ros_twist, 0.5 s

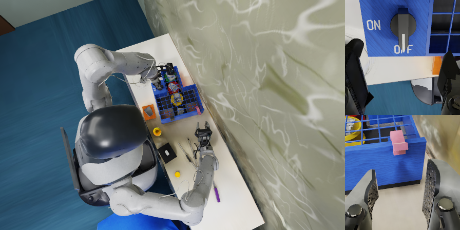R 489 0 142, 23 96 -13, 97 -24 0, 41. L 324 314 183, 20 -2 -98, -6 -100 1, 60. Camera 227 -186 1360, 9 23 -97, 94 -33 1

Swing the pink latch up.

right_twist: {linear: {x: 0.023, y: 0.106, z: -0.032}, angular: {x: -0.01, y: 0.00, z: -0.02}}
right_gripper: {position: 0.040}
left_twist: {linear: {x: 0.000, y: 0.000, z: 0.000}, angular: {x: 0.00, y: 0.00, z: 0.00}}
left_gripper: {position: 0.060}
